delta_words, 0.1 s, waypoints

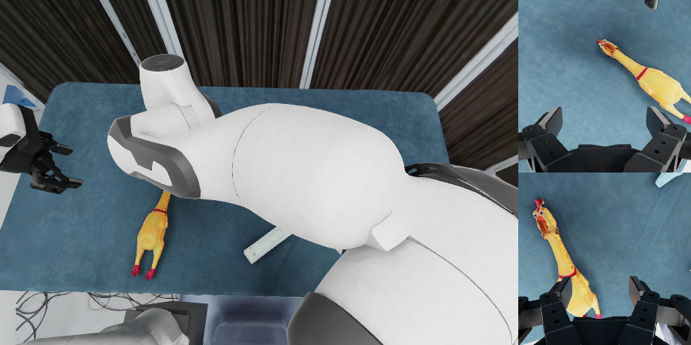R -202 667 262, -13 96 -25, 92 2 -40, 58. L -432 583 255, 29 94 17, 49 1 -87, 85. Camera 844, -1 92 38, 100 1 0

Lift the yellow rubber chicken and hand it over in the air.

R left 75 down 35 away 30 tipnear 4 ccw 13 L left 2 down 4 away 2 tipaway 0
